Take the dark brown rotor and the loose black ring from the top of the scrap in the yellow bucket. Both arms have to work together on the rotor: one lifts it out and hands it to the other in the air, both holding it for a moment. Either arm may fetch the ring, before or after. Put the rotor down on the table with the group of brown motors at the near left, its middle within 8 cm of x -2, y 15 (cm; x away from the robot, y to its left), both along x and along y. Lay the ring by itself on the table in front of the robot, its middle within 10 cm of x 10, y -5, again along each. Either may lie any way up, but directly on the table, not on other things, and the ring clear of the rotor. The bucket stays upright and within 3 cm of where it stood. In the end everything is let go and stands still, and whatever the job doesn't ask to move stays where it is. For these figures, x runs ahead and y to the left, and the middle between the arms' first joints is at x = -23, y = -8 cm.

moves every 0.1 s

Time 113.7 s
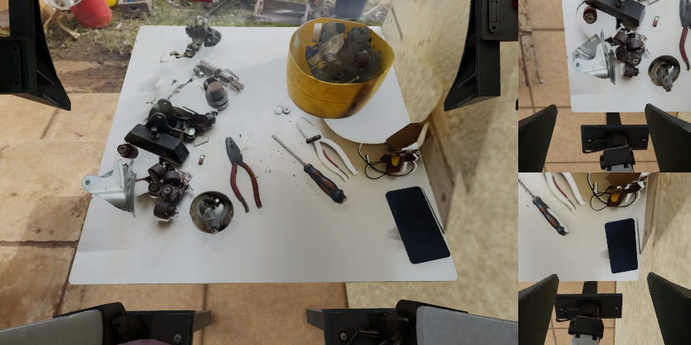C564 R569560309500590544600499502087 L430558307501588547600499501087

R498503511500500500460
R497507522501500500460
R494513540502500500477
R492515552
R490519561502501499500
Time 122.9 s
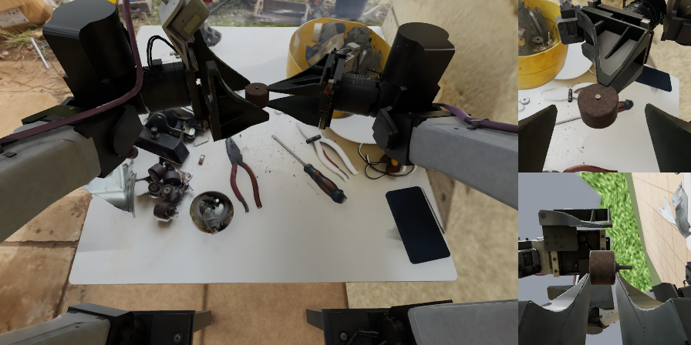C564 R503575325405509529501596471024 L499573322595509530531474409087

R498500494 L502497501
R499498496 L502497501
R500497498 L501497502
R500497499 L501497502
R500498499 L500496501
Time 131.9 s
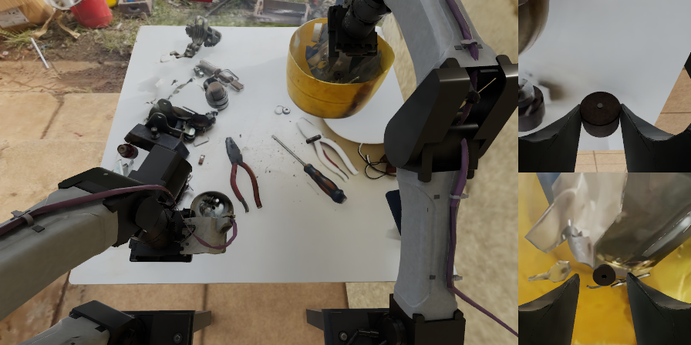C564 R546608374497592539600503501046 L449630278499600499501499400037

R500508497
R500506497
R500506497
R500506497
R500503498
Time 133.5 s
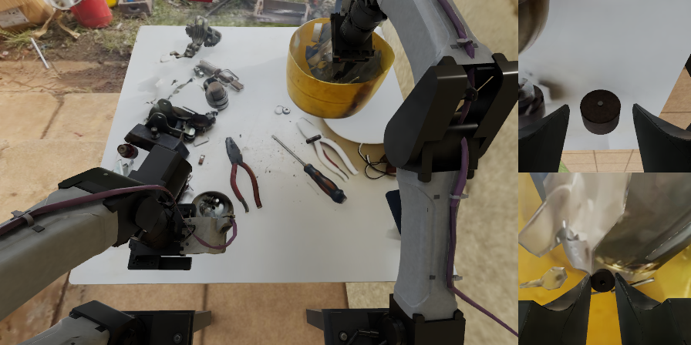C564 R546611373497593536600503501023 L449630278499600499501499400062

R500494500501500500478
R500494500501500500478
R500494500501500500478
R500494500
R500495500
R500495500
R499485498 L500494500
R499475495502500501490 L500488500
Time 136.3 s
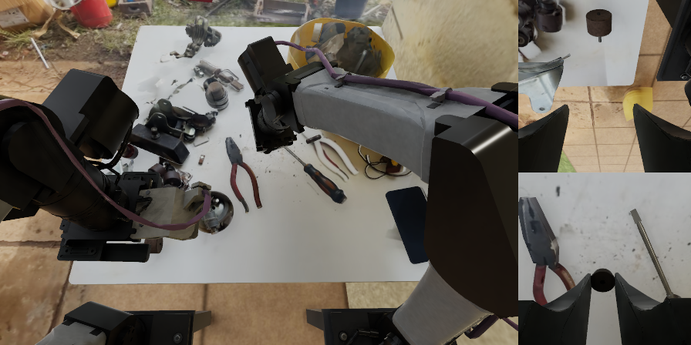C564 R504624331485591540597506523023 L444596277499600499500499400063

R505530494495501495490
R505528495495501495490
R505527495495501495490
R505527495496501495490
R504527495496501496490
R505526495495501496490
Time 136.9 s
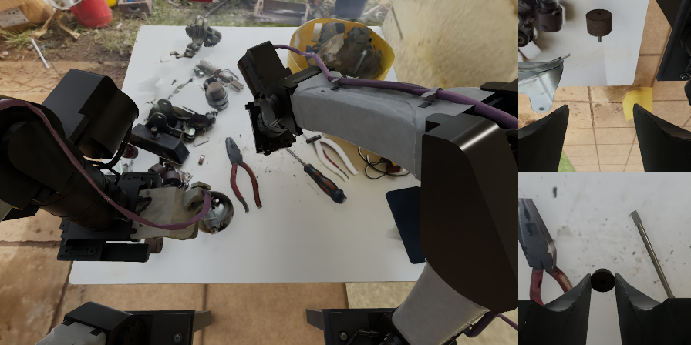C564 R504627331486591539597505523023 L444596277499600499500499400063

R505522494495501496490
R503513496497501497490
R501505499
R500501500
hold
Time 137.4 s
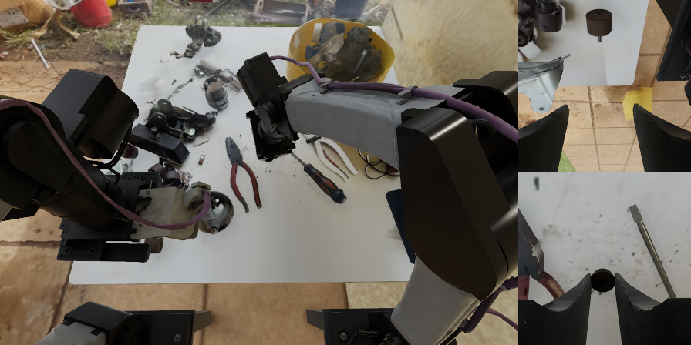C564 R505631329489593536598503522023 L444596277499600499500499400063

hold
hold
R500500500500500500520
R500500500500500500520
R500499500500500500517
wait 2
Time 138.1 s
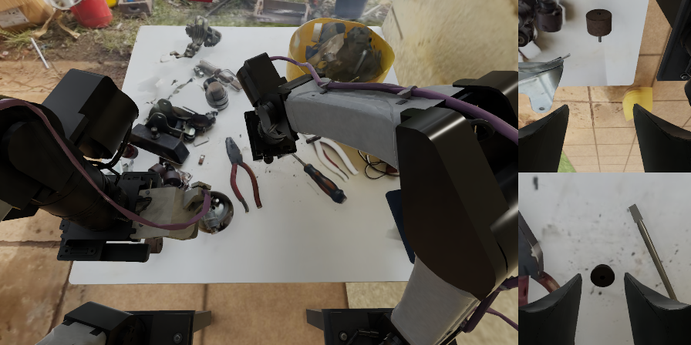C564 R505631329490593536598503522041 L444596277499600499500499400063

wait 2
R500493501
R499487501
R498474503
R495460508504500502500
R500440507506500504500
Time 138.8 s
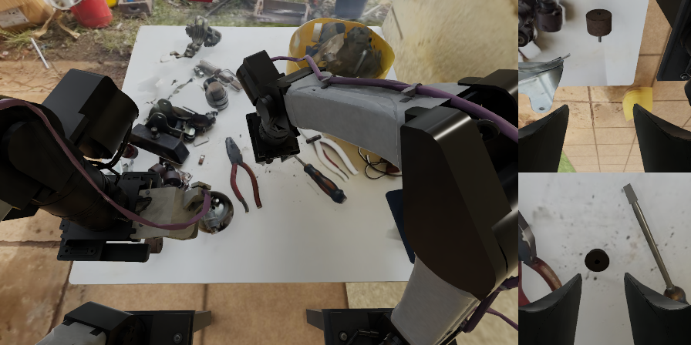C564 R507630326493595530598500522041 L444596277499600499500499400063

R507425503507500505500
R518415497509500506500
R526413495511499507500
R529427493509499506500
R526441493508498505500
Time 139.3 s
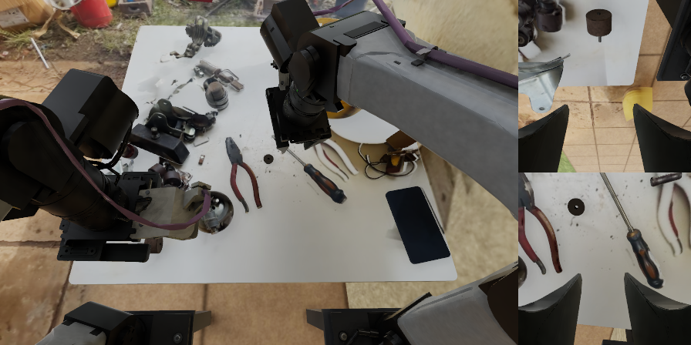C564 R516606320494595531598500520041 L444596277499600499500499400063

R513461498506497505500
R505475502505497504500
R499481505505497504500
R499483504504498504500
R498483504504498504500
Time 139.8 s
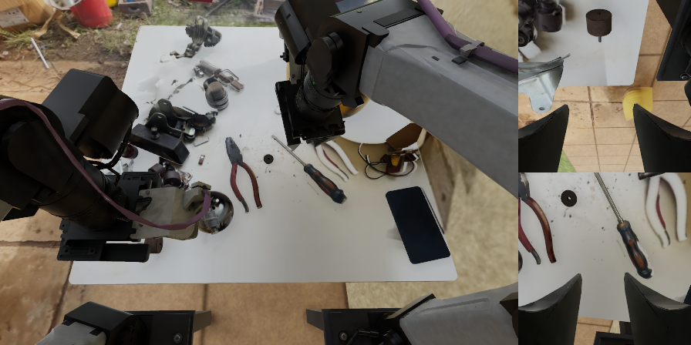C564 R520600319493594533598500521041 L444596277499600499500499400063

R498483505504498505500
R499484504504499504500
R499488503504499503500
R499493501
hold
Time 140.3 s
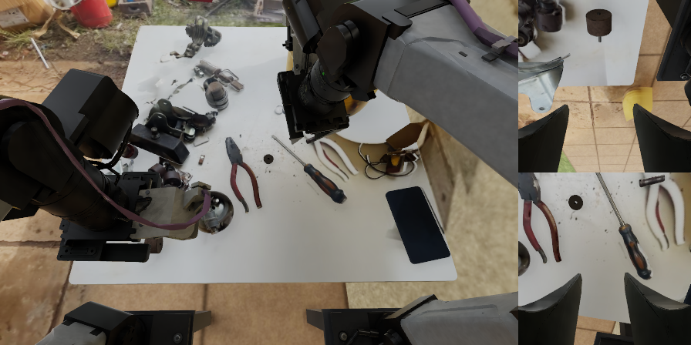C564 R519596320489593536597503522041 L444596277499600499500499400063

hold
hold
hold
hold
hold
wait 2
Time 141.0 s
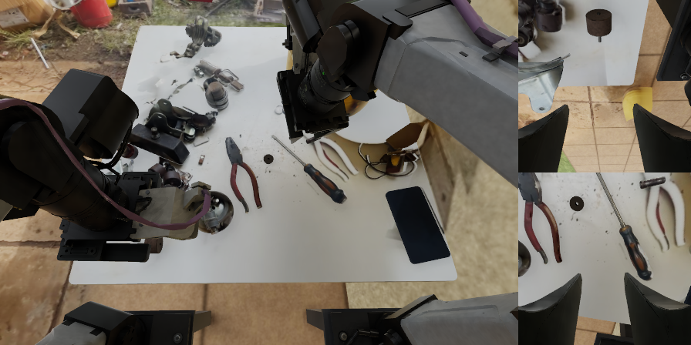C564 R519596320489592537597503523041 L444596277499600499500499400063

hold
hold
R501502499
R501502499
R501502499
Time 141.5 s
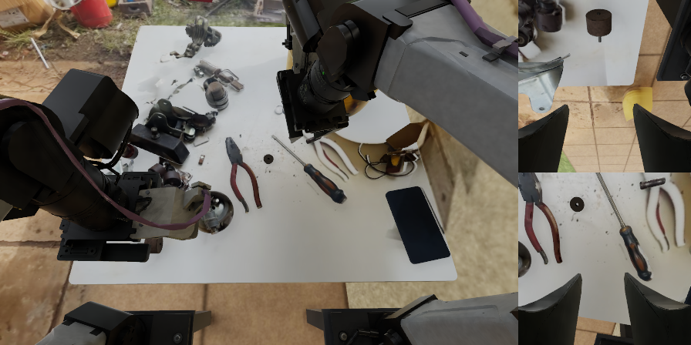C564 R519596320489592537597503523041 L444596277499600499500499400063

R501502499
R501502499
R500502499
R500502499
R500502499
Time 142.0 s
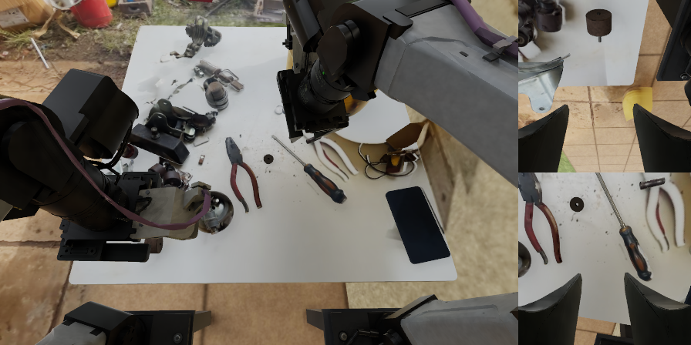C564 R519596320489592537597503522041 L444596277499600499500499400063

R500502499
R500502499
R500502499
R500502499
done
